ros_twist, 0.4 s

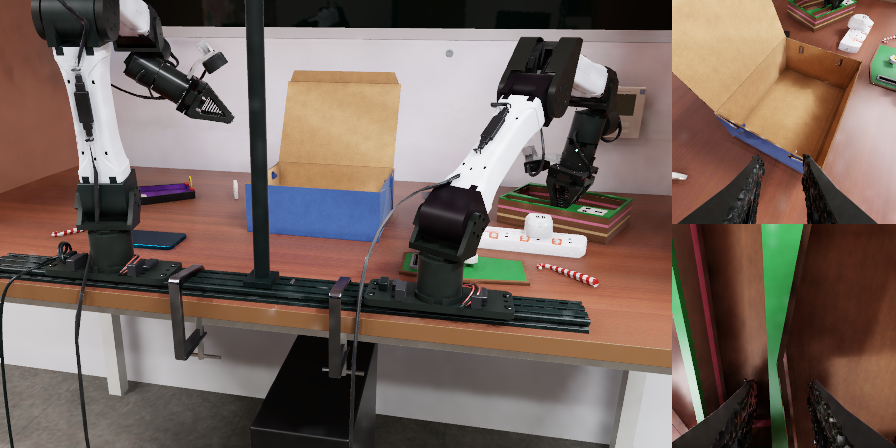R 433 -473 42, 8 14 -99, 88 -48 0, 31. L 308 178 219, 36 -77 -53, -91 -42 0, 24. Camera -749 -257 367, 93 19 -31, 20 -98 1

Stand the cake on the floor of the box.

right_twist: {linear: {x: 0.001, y: -0.006, z: 0.007}, angular: {x: -0.02, y: -0.01, z: -0.01}}
right_gripper: {position: 0.000}
left_twist: {linear: {x: 0.000, y: 0.000, z: 0.000}, angular: {x: 0.00, y: 0.00, z: 0.00}}
left_gripper: {position: 0.024}
